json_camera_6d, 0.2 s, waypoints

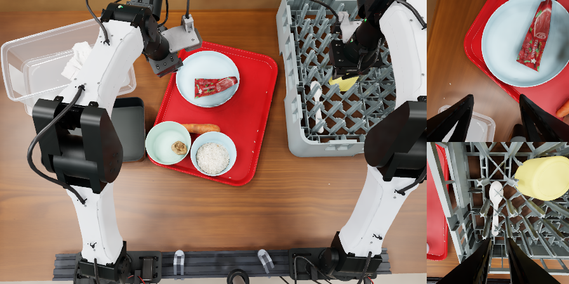R 305 -163 713, -1 32 95, 100 -1 1, 22. L -108 -214 761, 21 0 98, 41 91 -9, 57. Camera 789, 0 -30 -95
{"right": {"position": [0.305, -0.163, 0.713], "rotation": [-0.013, -0.948, 0.319, 1.000, -0.010, 0.009], "gripper": 0.022}, "left": {"position": [-0.108, -0.214, 0.761], "rotation": [0.890, -0.415, -0.191, 0.405, 0.910, -0.090], "gripper": 0.057}}

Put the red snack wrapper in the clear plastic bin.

{"right": {"position": [0.305, -0.163, 0.713], "rotation": [-0.013, -0.948, 0.317, 1.000, -0.012, 0.008], "gripper": 0.022}, "left": {"position": [-0.071, -0.199, 0.780], "rotation": [0.910, -0.360, -0.207, 0.335, 0.930, -0.149], "gripper": 0.057}}
